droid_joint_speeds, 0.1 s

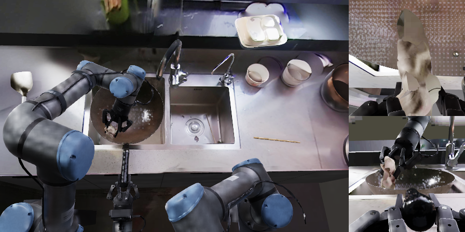R joints 24 -138 -93 -130 24 180, 158 117 259, 100 0 0, 0 -100 0, 36. L joints -114 -125 -90 -103 97 -8, 357 182 258, -63 40 -67, -40 -90 -16, 42. Camera 0 0 1396, 36 -9 -93, -4 -100 8

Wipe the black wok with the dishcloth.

[0.00, 0.00, 0.00, 0.00, 0.00, 0.00, 1.00, 0.00, 0.00, -0.06, 0.22, 0.09, -0.70, 0.98]
